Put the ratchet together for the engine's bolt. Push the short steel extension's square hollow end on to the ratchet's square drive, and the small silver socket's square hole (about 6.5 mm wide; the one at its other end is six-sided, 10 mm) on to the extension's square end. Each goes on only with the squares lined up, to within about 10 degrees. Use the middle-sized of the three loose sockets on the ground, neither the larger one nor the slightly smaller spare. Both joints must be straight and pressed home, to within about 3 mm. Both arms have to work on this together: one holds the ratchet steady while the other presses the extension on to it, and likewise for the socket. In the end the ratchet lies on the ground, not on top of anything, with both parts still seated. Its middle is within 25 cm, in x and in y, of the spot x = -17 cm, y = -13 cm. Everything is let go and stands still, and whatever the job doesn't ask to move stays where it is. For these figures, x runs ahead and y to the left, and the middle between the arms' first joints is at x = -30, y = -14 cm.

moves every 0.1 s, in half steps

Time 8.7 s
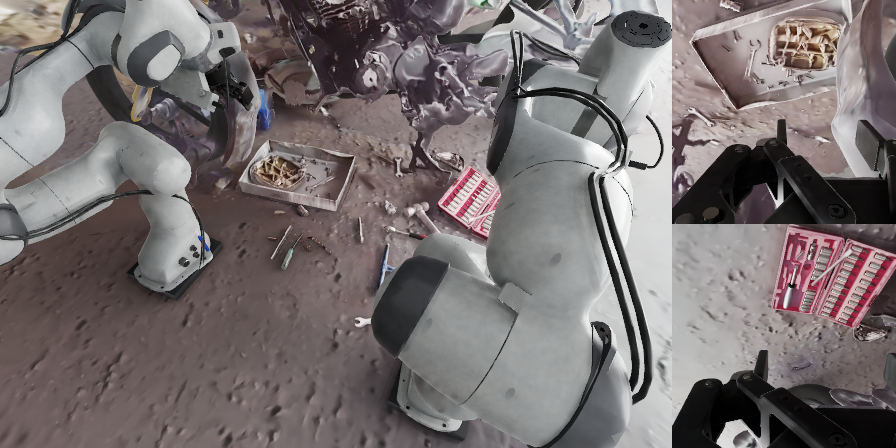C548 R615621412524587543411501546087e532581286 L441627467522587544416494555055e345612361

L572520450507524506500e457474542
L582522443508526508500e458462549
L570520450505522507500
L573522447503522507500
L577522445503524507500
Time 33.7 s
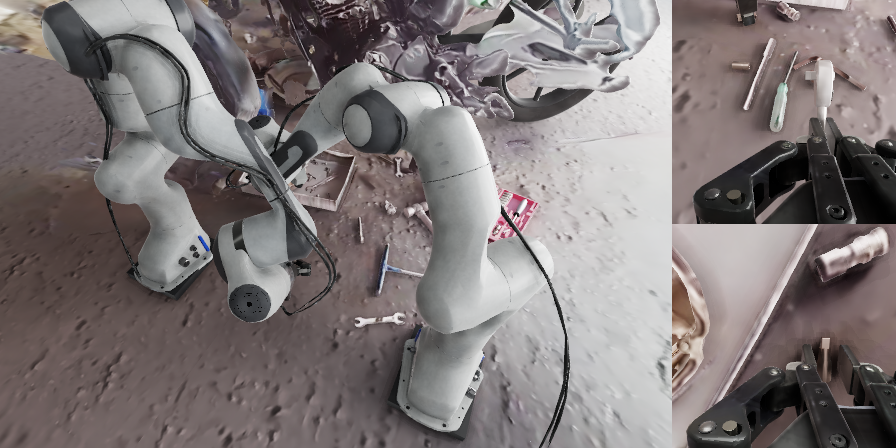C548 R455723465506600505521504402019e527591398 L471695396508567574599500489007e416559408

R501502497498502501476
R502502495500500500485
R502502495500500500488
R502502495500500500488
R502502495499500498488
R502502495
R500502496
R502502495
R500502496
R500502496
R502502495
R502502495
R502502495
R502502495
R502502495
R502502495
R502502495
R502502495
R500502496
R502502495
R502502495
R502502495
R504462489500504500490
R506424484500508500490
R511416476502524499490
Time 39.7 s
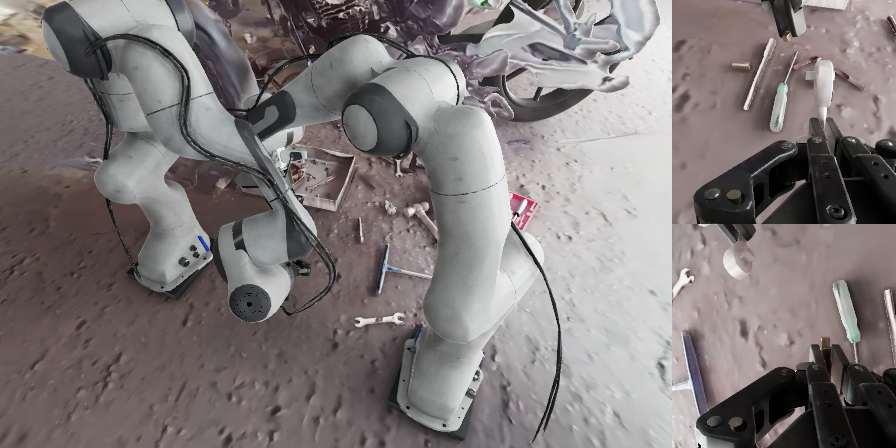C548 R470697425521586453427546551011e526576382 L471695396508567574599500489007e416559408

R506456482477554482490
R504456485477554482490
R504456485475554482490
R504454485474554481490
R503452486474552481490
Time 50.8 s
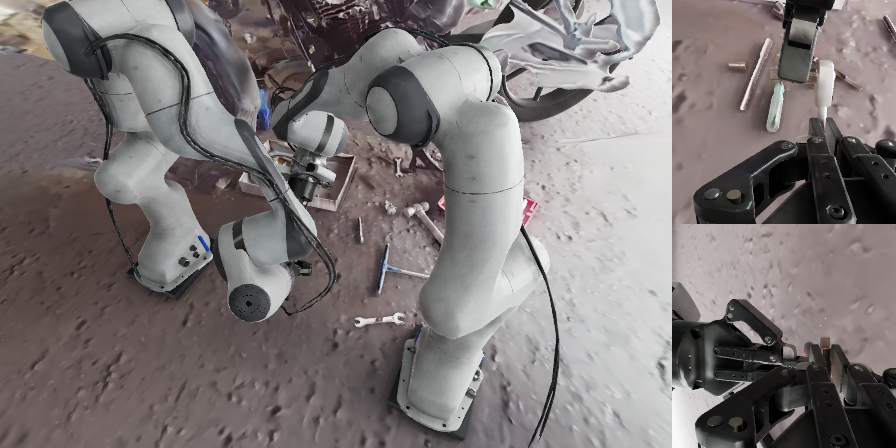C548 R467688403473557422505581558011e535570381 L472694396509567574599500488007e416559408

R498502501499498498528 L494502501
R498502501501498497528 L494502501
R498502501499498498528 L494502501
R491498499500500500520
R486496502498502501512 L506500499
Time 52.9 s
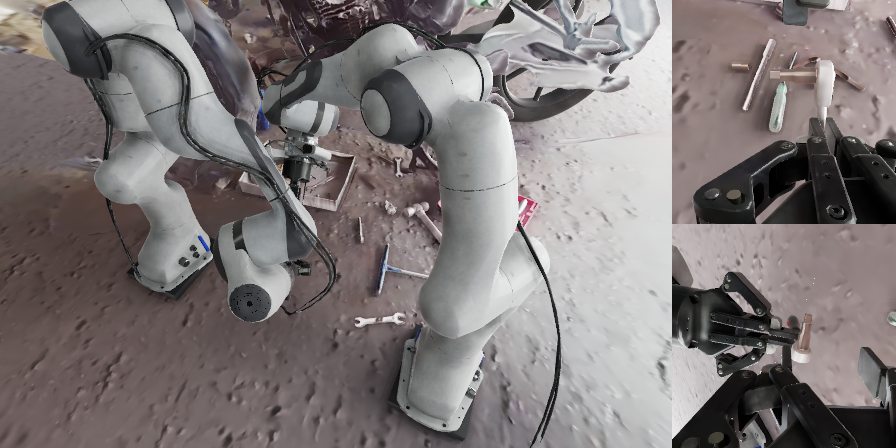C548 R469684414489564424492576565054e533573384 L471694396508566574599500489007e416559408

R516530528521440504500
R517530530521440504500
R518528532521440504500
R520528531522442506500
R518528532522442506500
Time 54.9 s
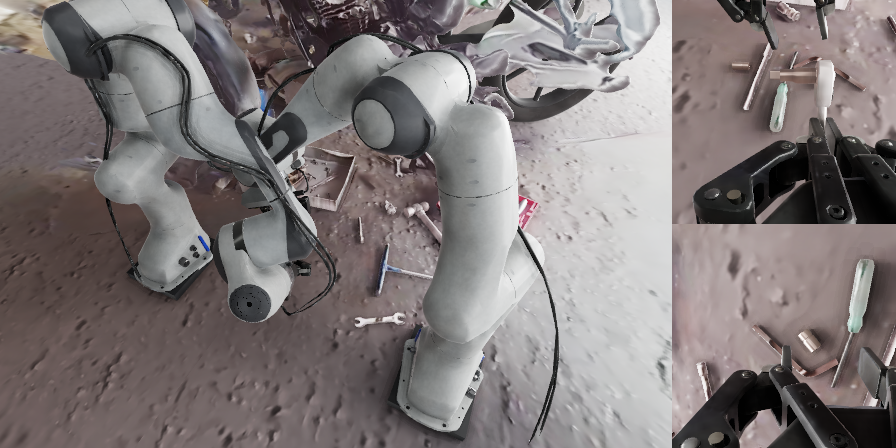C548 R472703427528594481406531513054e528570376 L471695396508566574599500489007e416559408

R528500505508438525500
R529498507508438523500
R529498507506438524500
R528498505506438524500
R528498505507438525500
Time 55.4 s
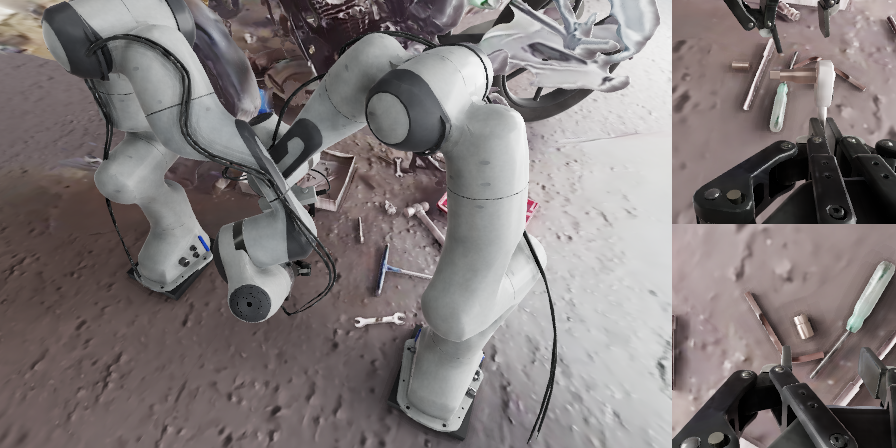C548 R473705429520598490403518484054e532567374 L471695396508566574599500489007e416559408

R528498505508438525500
R528498503508438525500
R526498500508438523500
R523498499508438523500
R521506498508452518500
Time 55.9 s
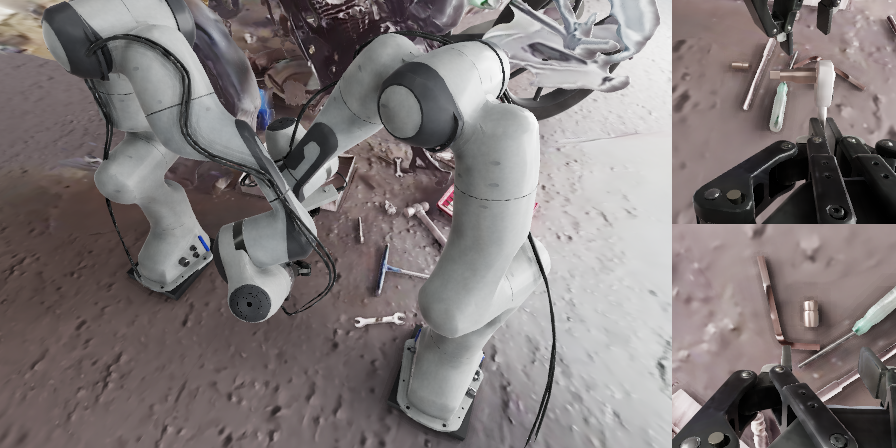C548 R475707431506600497413504450054e537565373 L471695396508567574599500489007e416559408

R519512494506466513500
R517516493504478509500
R512516493503482507500
R507516495503484507500
R506518498503486507500
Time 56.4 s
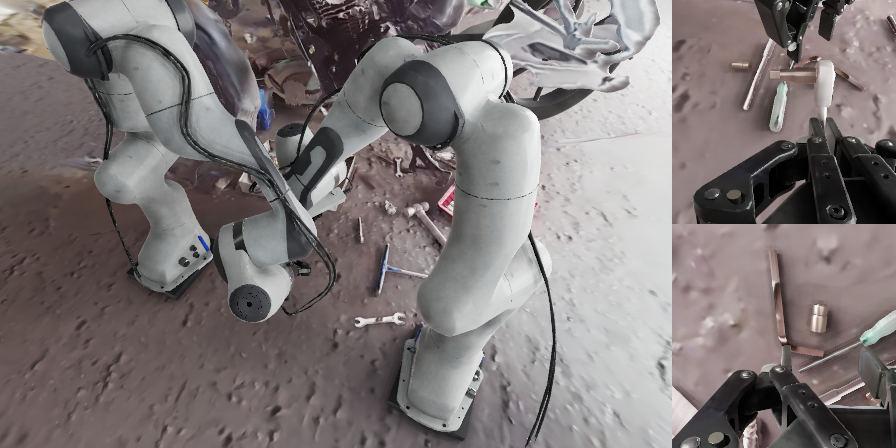C548 R477711431503600498418501442054e538565374 L471695396508567574599500489007e416559408

R506520498504486505500
R508520499504486505500
R508516499504488505500
R509508501503488503500
R509504501503488503500
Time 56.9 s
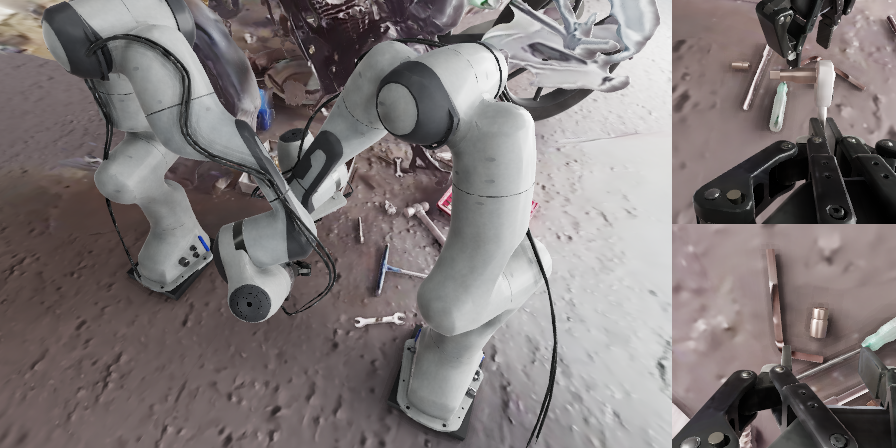C548 R477714431501600498419500441054e537566376 L471695396508567574599500489007e416559408

R507500501505490502500
R507498501505490502500
R507498501505490502500
R509498501503492503500
R508498499503494501500
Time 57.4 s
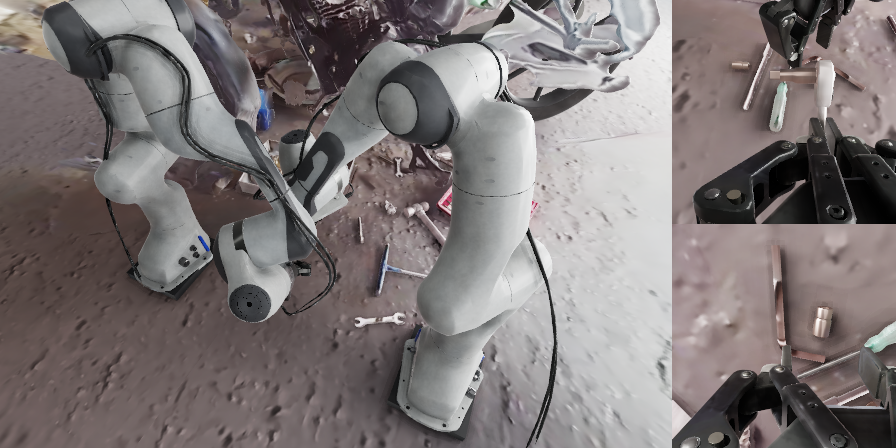C548 R477714431500600499421500438054e537566376 L471695396508567574599500489007e416559408

R506496498
R503494497
R501492497
R501492497
R502494499
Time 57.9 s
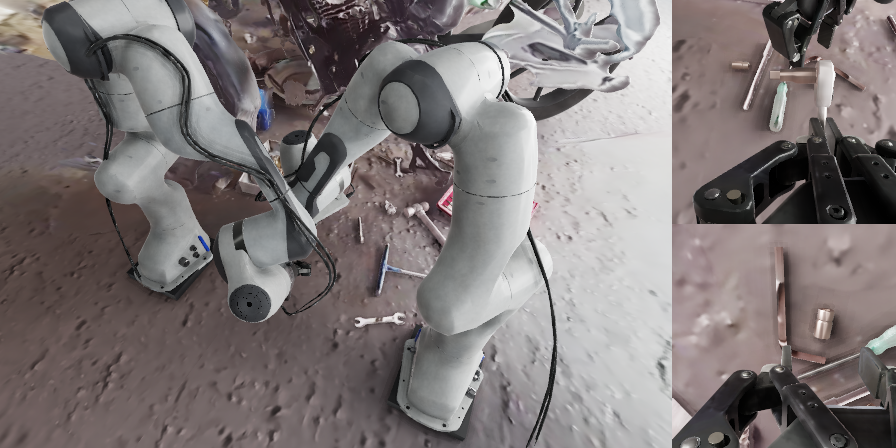C548 R477714431500600500422500437054e538566376 L471695396508567574599500489007e416559408

hold
hold
hold
hold
R505516491498510501471
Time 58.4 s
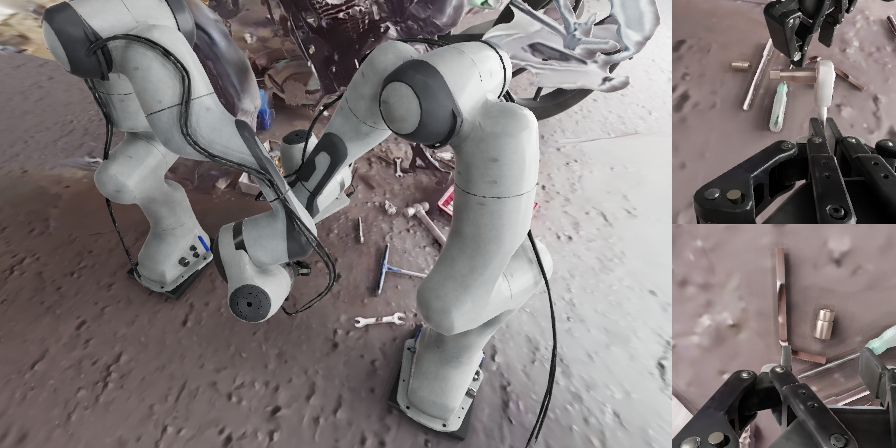C548 R478714431500600500422500437053e538566376 L471695396508567574599500489007e416559408

R508528483498520501471
R508536479500524500473
R506534482500522500482
R501536491500516500491
R496536500500510500500
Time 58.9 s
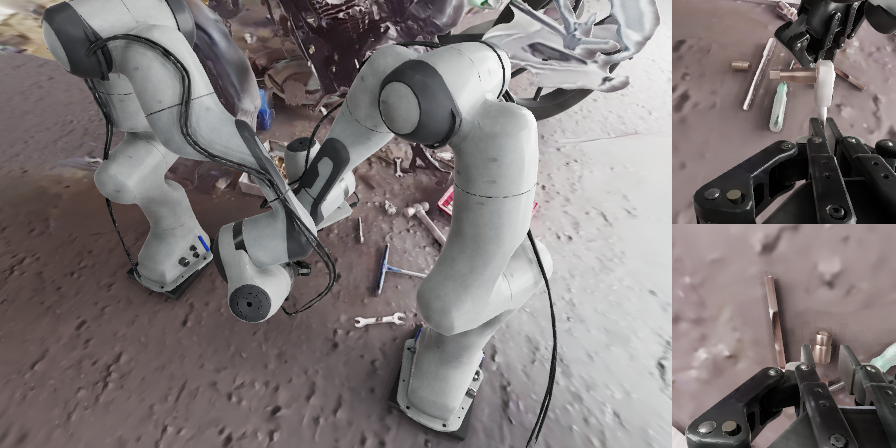C548 R480717427500600499416500445025e538566376 L471695396508567574599500489007e416559408

R493536503503506501500
R493530505
R493530505
R493528505
R492528506
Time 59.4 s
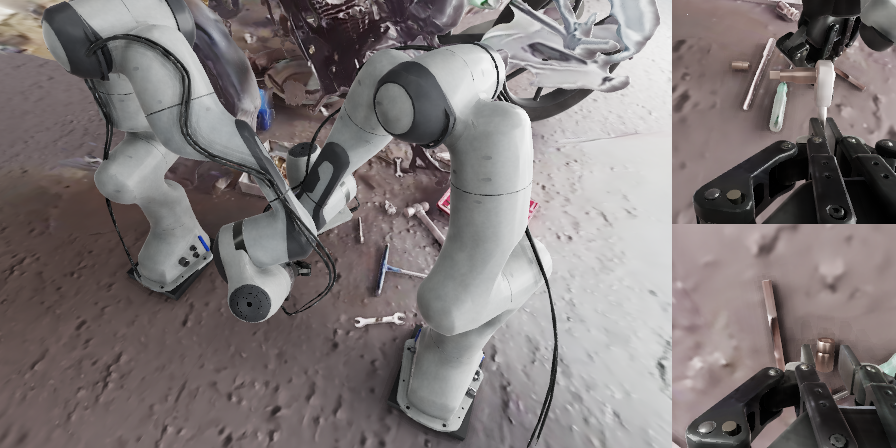C548 R480720427500600499416499446025e537567378 L471695396508567574599500489007e416559408

R492530506
R492526506
R492522506
R492518508
R491516508
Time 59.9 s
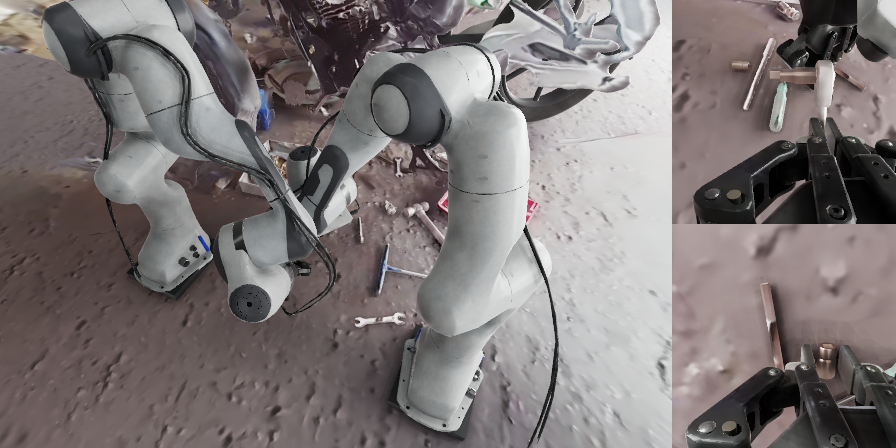C548 R480722427500600500415499447025e535568379 L471695396508567574599500489007e416559408

R491514508
R492510508
R494506507
R497506503
R501506502
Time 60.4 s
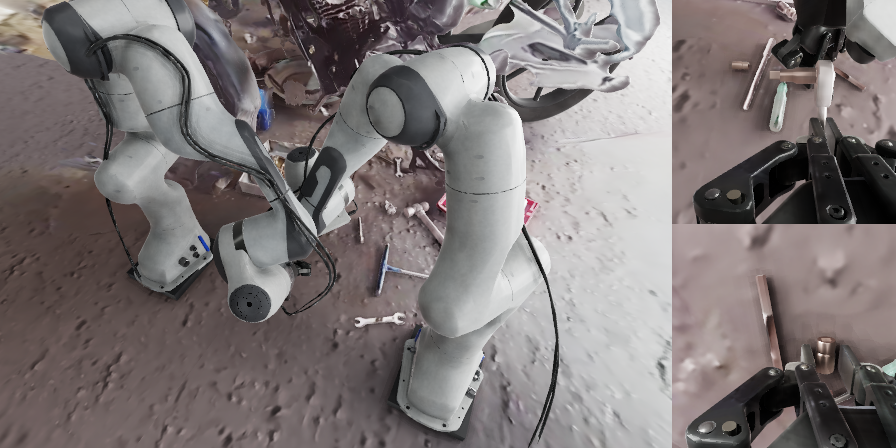C548 R479723428500600501415500447025e534569379 L471695396508567574599500489007e416559408

R502506499
R502506499
R503506497
R503506497
R503506497
R503506497
R503506497
R503506497
R503504497
R503502497
R503502497497500499474
R503502497497500499475
R503502497497500499476
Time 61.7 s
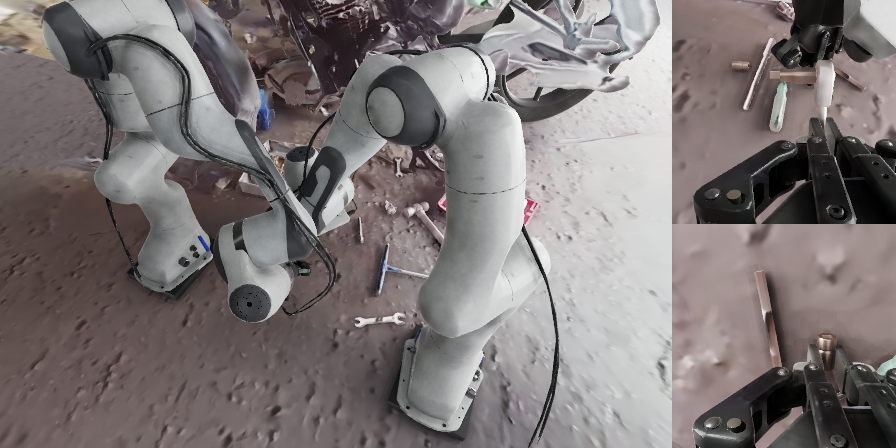C548 R479723428499600501415500447015e534569379 L471695396508567574599500489007e416559408

R505502496497500499485
R505502496497500499485
R505502496497500499485
R505502496
R505502496
R505502496
R505502496
R505502496
R505502496
R505502496
R505502496
R505502496
R505502496
R505502496
R505502496
R505502496
R505502496
R505502496
R505502496
R505502496
R504456494497498499490
R501410493496494500490
R494376487492480508490
R487348484491464515490
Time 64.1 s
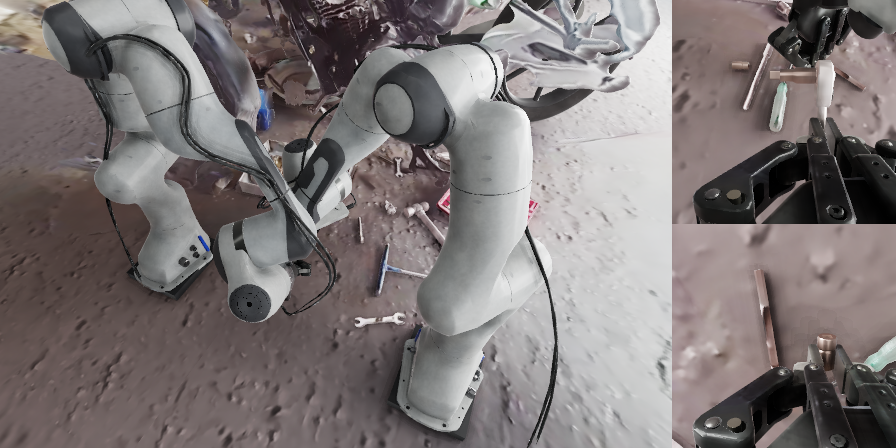C548 R477716428499600497418497444014e537567376 L471695396508567574599500489007e416559408

R486340478490454517490
R488344472489450520490
R487366471485452522490
R485386470480454524490
R487414475473458524490
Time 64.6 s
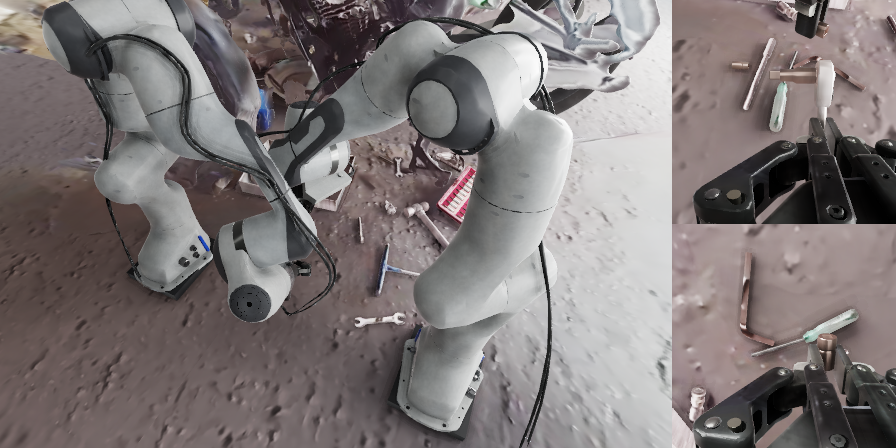C548 R474694423489598483437480425014e545559366 L471695396508567574599500489007e416559408

R487436480468464527490
R484450483462466527490
R478458485460468528490
R470462487459470531490
R465466489457470532490
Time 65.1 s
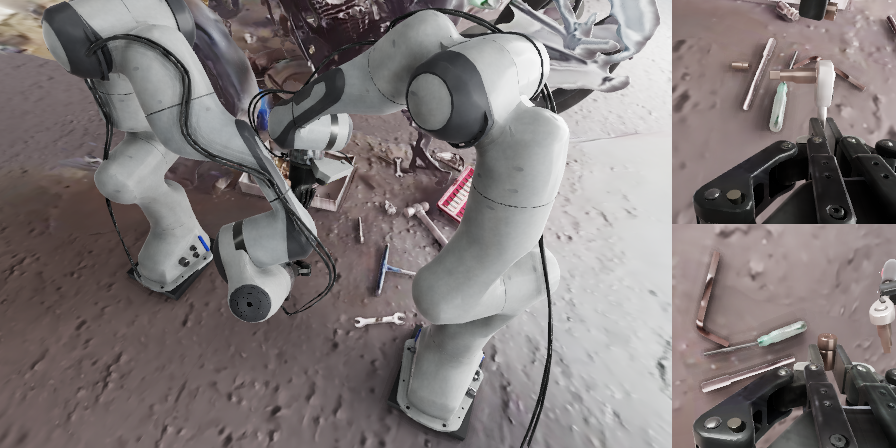C548 R473687419482588457457454422014e546561371 L471695396508567574599500489007e416559408

R463468490457470532490
R461468491457472532490
R444468487456470530490
R429468482457468527490
R409476480460466524490
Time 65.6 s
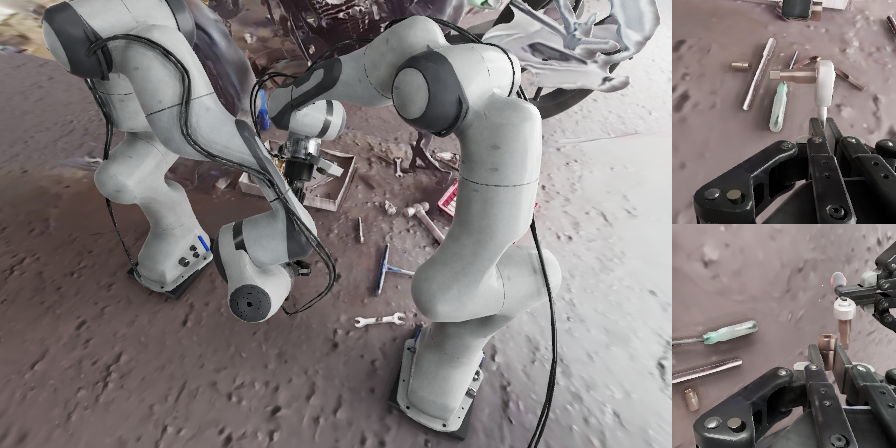C548 R467685415482570431479429433014e544570386 L471695396508567574599500489007e416559408

R400482480465466519490
R410488484471470514490
R439500480482478510490
R465506478492486506490
R485504476496490506490
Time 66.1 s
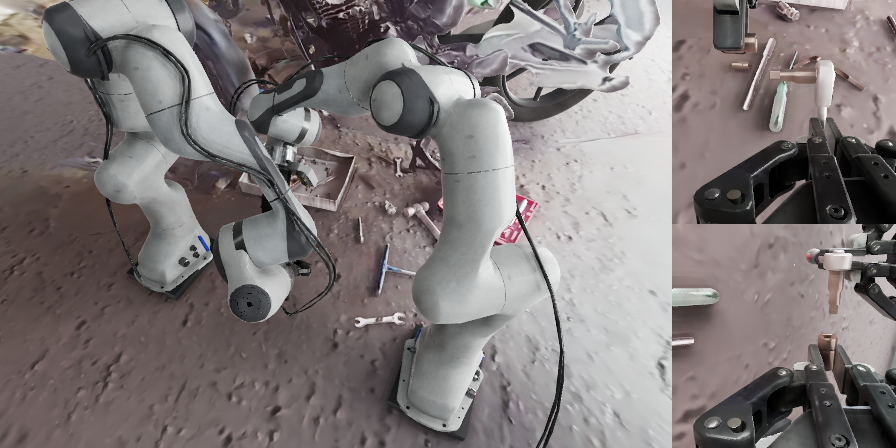C548 R456687410487557419491418443014e538583397 L471695396508567574599500489007e416559408

R494496476500492504490
R498490479502492506490
R499490478504494505490
R501492478503494503490
R501494476503494503490
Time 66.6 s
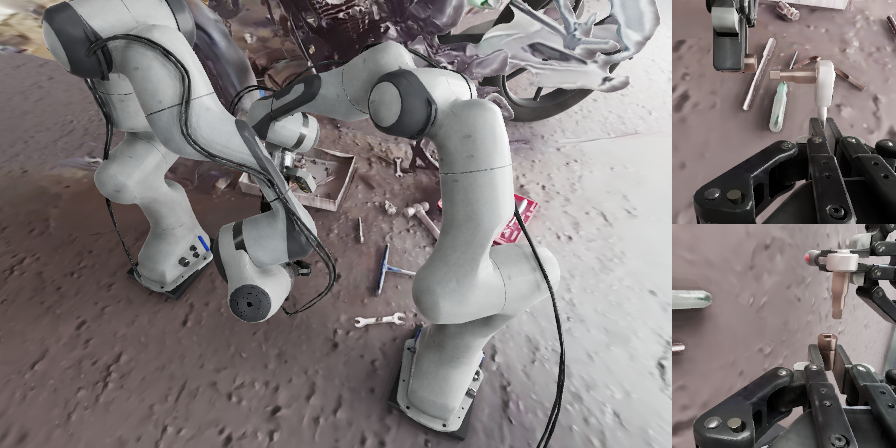C548 R455689407489555417493416446014e537584398 L471695396508567574599500489007e416559408

R501496476504494505490
R499496478504494505490
R497494484506496504490
R498492490506498504490
R497490493507498506490
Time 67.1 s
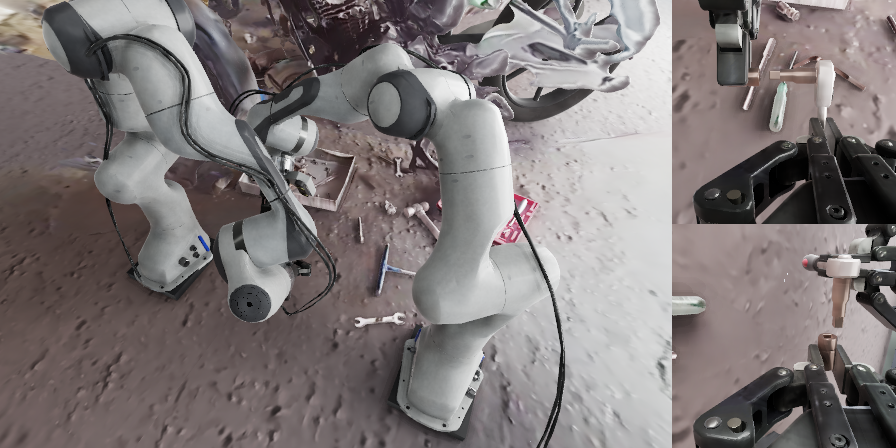C548 R456690405490554416493416447014e537584398 L471695396508567574599500489007e416559408

R497490493507498506490
R496488495507498506490
R498488494506498504490
R502486495
R506488498
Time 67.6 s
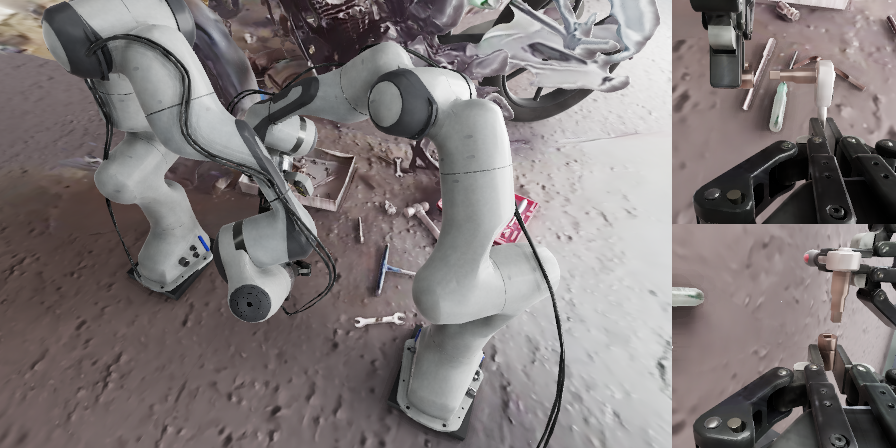C548 R455690404490555417496417445014e537583398 L471695396508567574599500489007e416559408

R506492498
R504496500
hold
hold
hold
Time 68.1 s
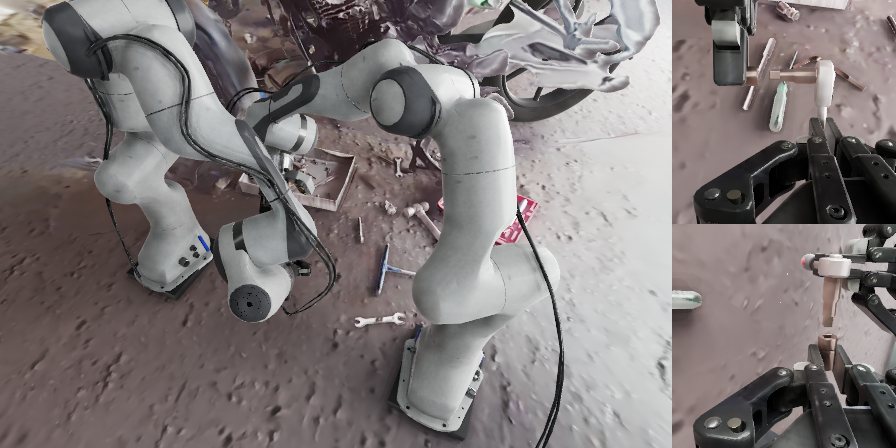C548 R455689404490557418496418443014e537582396 L471695396508567574599500489007e416559408

hold
R496502502
R496502500
R496502500
R496502500
R496502500
R499498498
R506496498
R508496499
R510496498
R512496497
R514494496
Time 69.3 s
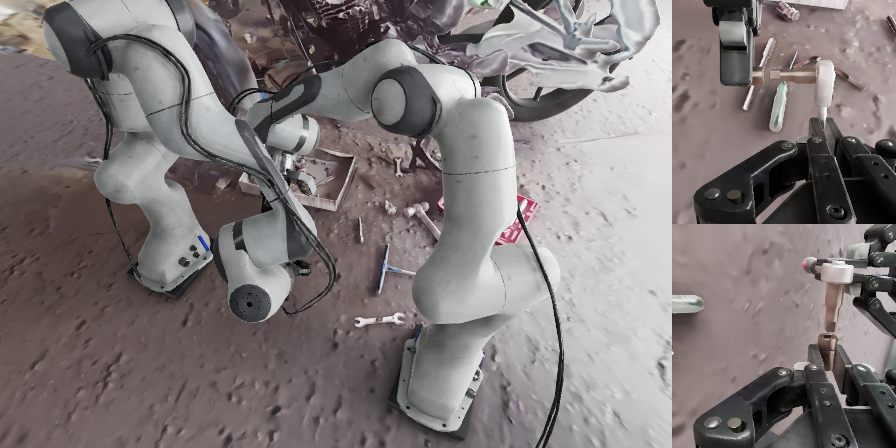C548 R457689404490556418496417444014e538582396 L471695396508567574599500489007e416559408

R511492495
R511490495
R509490496
R508490499
R508492499
R508494499
R509494496
R509492492
R508492494
R510492498
R514492498
R519492498
R523494497
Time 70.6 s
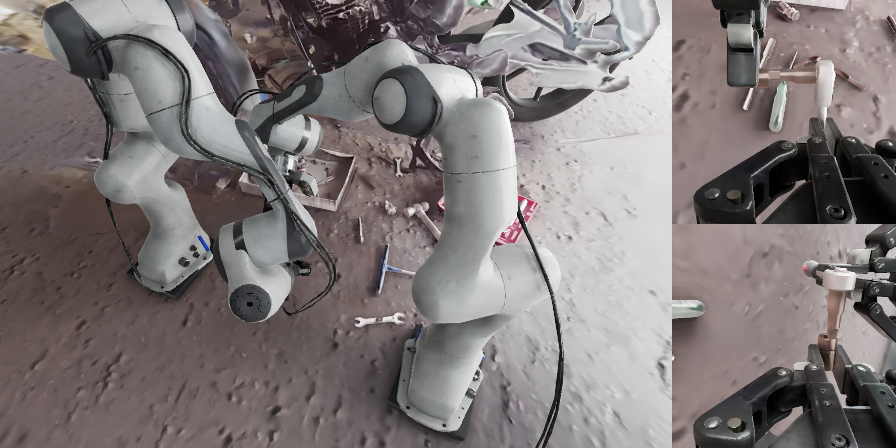C548 R457690404489555417496417445014e538582397 L471695396508567574599500489007e416559408

R525494498
R525494498
R523494497
R523496497
R523496497
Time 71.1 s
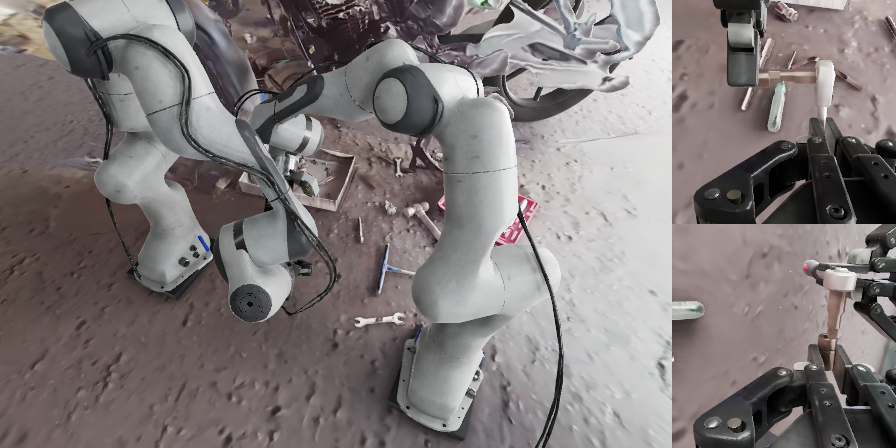C548 R458689404489555417496417445014e539581396 L472695396509567574599500489007e416559408

R523496497 L496500500
R519496498 L494502501
R516498497 L492502501
R514498498 L488504503
R513500499 L486506504
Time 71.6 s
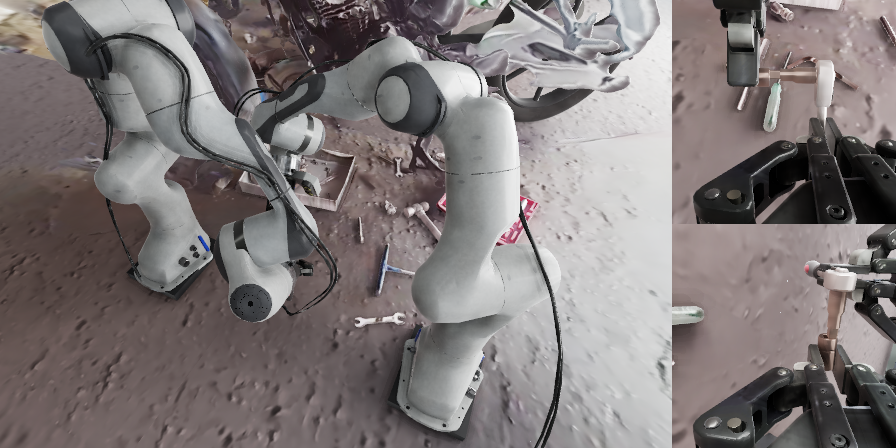C548 R459689403489556418496417444014e539580395 L473694395510567574599499488007e416559408

R511500500 L486506504
R511500500 L486506504
R511500500 L486506504
R511500500 L486506504
R511500500 L486506504
R511500500 L486506504
R511500500 L486506504
R511500500 L486506504
R511500500 L486506504
R506500499 L486506504
R500500500 L486506504
R496500502 L486506504
R490500502 L486506504
R486500502 L486506504
R482500503 L486506504
R476500504 L486506504
R473500503 L488504503
R475500502 L490504502
R477500501 L494502501
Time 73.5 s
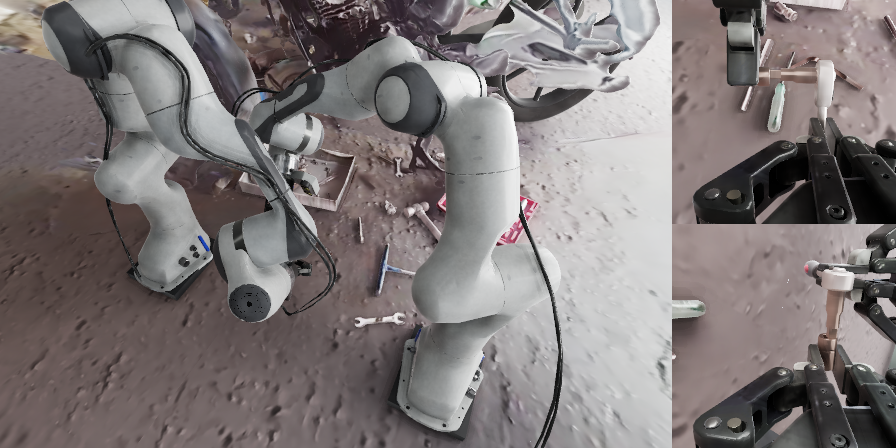C548 R458689404488557419496418443014e539580395 L472694396509567574599500488007e416559408

R479498502 L496502500
R481500502
R481500502496498495490
R482500503
R484498503 L510496498
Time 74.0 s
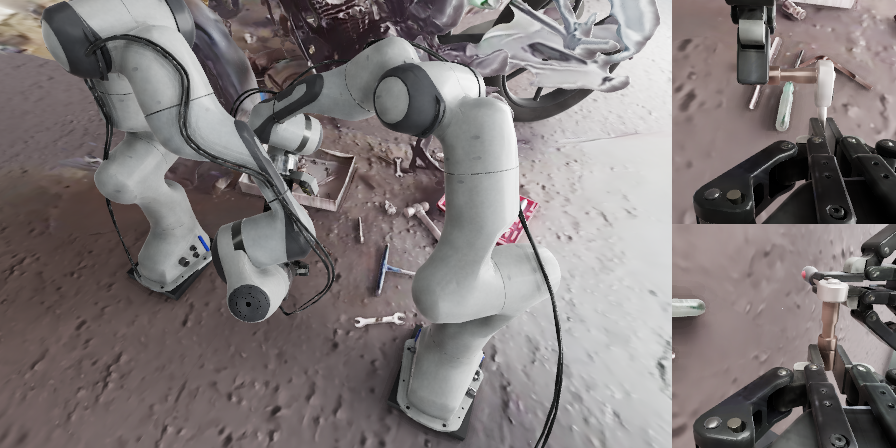C548 R458689404489557419496418443014e539580395 L470695396507567574599501490007e416559408

R484498503 L514496498
R485496504 L514496498
R486496504 L514496498
R489498505 L514496498
R493498503 L514496498
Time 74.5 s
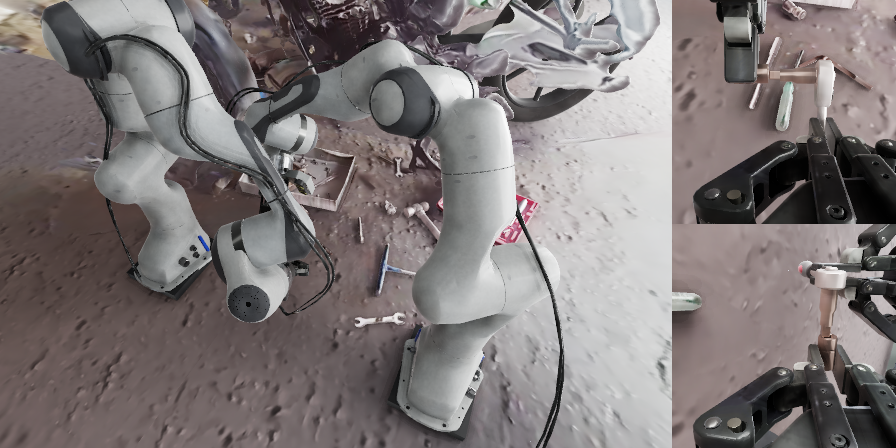C548 R455689404491556418495417444014e537582397 L470695396507567574600501490007e416559408

R501500502 L514496498
R504502500 L513496499
R506504499 L510496498
R506504499 L506498498
R506504499
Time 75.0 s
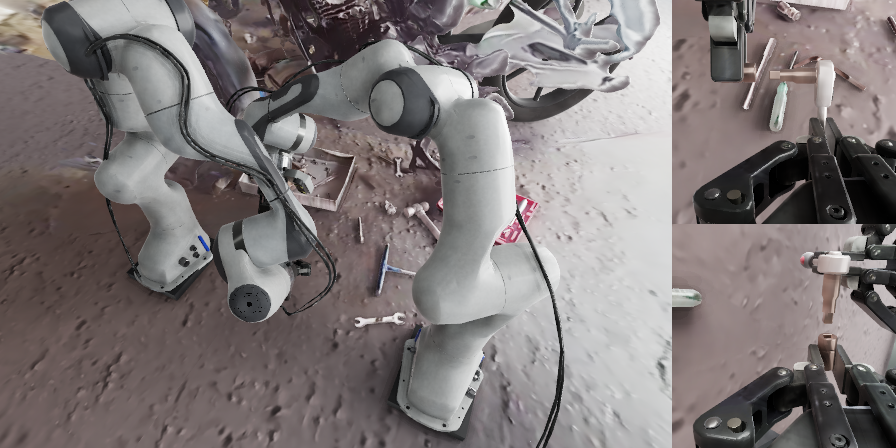C548 R455688404491556418495417444014e537582397 L471695396508567574599500489007e416559408

R506504499
R506504498
R504502498
hold
hold
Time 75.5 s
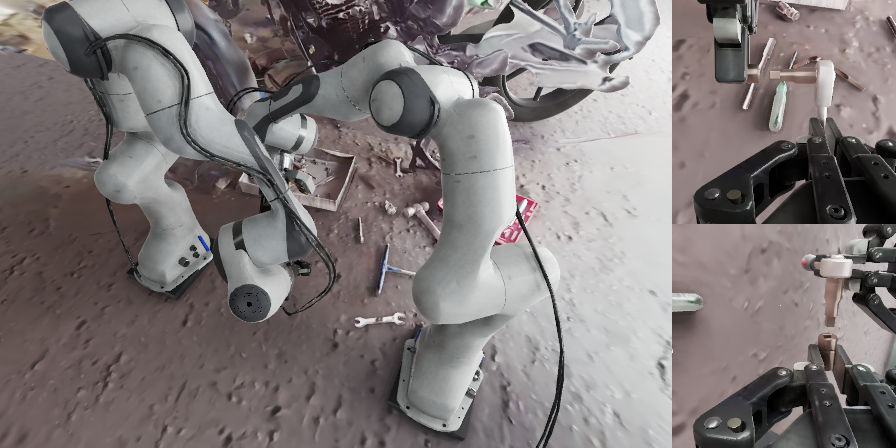C548 R456689404491556418495417444014e537582397 L471695396508567574599500489007e416559408

hold
hold
hold
R499498498
R500496496
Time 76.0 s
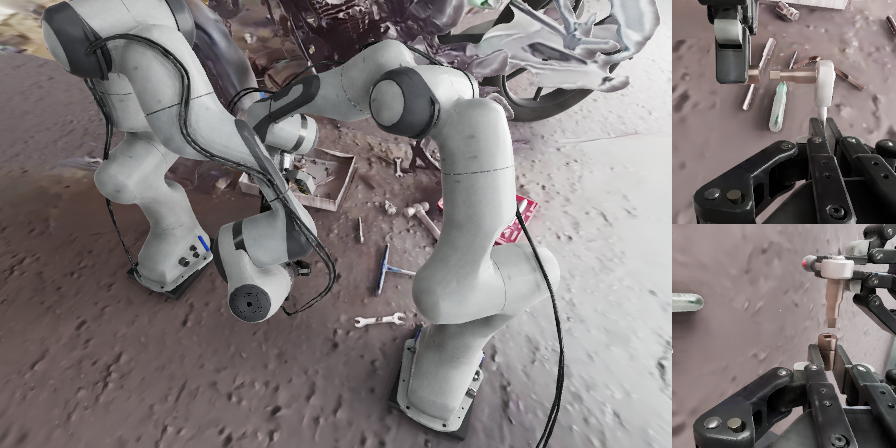C548 R456689404491556418495417444014e537582397 L471695396508567574599500489007e416559408

R505496496
R507496495
R507496497
R506494498
R505494496
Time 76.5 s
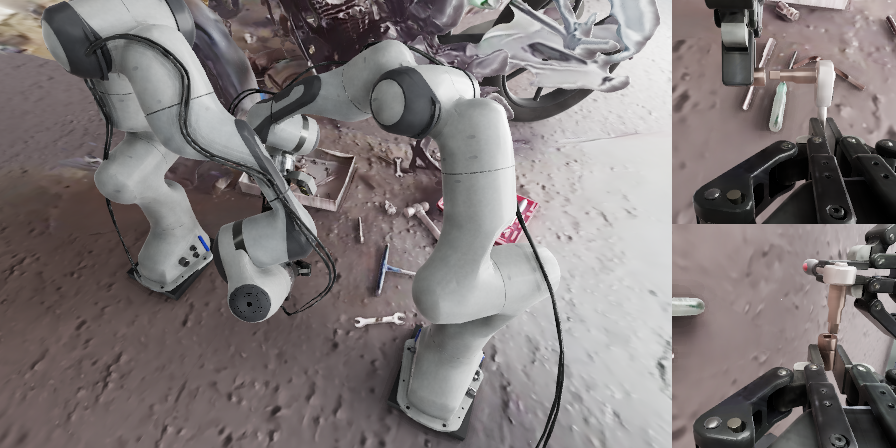C548 R457689404491556418495417444014e538582397 L471695396508567574599500489007e416559408

R503492497
R503492497
R501492497
R501494497
R501494497
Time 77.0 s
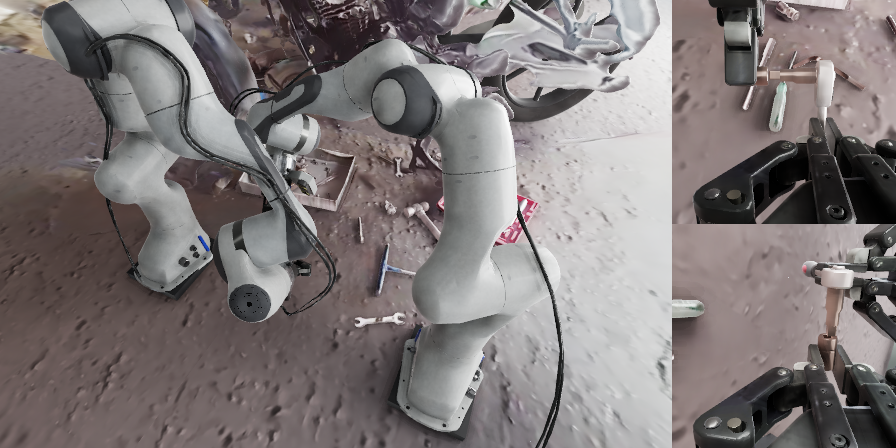C548 R457689404491556418495417444014e538581396 L471695396508567574599500489007e416559408

R499494498
R499496498
hold
hold
hold
